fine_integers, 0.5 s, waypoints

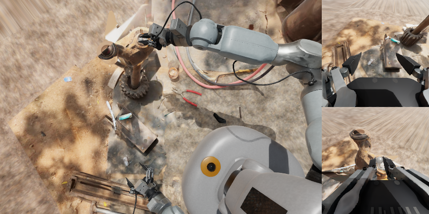R 687 -301 410, 77 29 -57, 35 -94 -1, 19. L 414 218 254, 80 -11 -59, -14 -99 -1, 92. Camera 419 -48 1307, 4 -6 -100, -84 -54 0
68687,-30060,40981,-25987,-4593,-13671,1852,41388,21774,25430,27434,-1908,13964,9220

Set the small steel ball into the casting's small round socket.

68602,-30339,40791,-26050,-4572,-13682,3184,41388,21774,25430,27434,-1908,13964,9220
